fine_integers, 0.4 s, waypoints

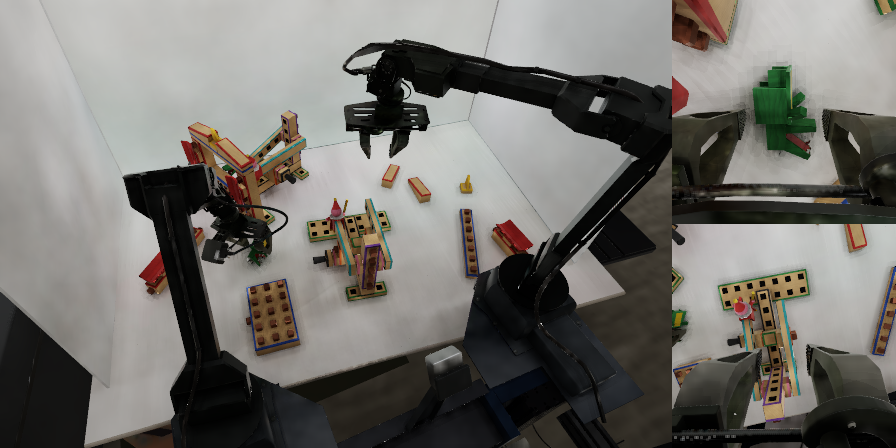R 318 -123 322, 17 -5 -98, -37 -93 -2, 37. L 413 155 31, -4 -28 -96, -72 -65 22, 65. Camera -220 190 828, 60 -24 -76, -38 -92 -1
31770,-12259,32227,30541,-5959,2846,3743,41293,15482,3146,26284,-11368,1092,6457

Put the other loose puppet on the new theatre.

31758,-12237,32213,30530,-5975,2831,3750,40738,15665,2858,26243,-11426,914,6518
